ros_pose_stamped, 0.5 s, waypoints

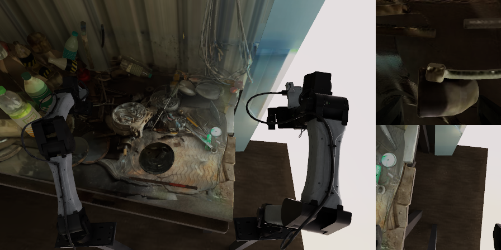R 274 -376 328, 48 0 -88, -2 -100 -1, 98. L 569 464 39, 36 18 -91, 1 -98 -19, 65. Camera -149 -49 940, 56 -1 -83, -3 -100 -1
right_pose: {position: {x: 0.2739, y: -0.3764, z: 0.3283}, orientation: {x: -0.969, y: 0.011, z: -0.248, w: 0.001}}
right_gripper: {position: 0.0982}
left_pose: {position: {x: 0.5693, y: 0.4642, z: 0.0393}, orientation: {x: -0.978, y: 0.010, z: -0.183, w: 0.096}}
left_gripper: {position: 0.0652}

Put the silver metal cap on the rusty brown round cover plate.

right_pose: {position: {x: 0.2739, y: -0.3763, z: 0.3284}, orientation: {x: -0.969, y: 0.011, z: -0.248, w: 0.001}}
left_pose: {position: {x: 0.5755, y: 0.4607, z: 0.0211}, orientation: {x: -0.979, y: 0.014, z: -0.178, w: 0.098}}
left_gripper: {position: 0.0656}
